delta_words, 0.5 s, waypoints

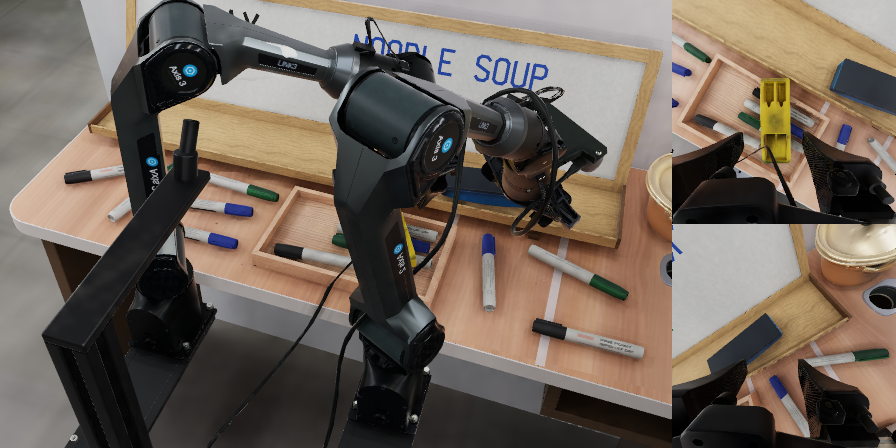R 261 668 777, 23 82 52, 66 26 -71, 66. L 75 661 756, -3 96 27, 98 -2 18, 74. Camera 765, 0 68 73, 100 0 0

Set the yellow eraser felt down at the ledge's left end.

R right 1 tipaway 0 close 1 L left 4 down 59 away 18 tipleft 2 close 3
